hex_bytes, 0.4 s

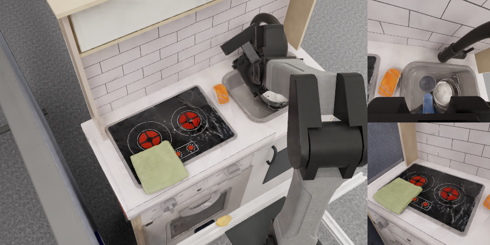R 189 773 622, -9 75 65, 83 -31 47, 19. Camera 893, 0 83 55, 100 0 0

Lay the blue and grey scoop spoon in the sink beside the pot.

6ED80BA029D7919843FFF
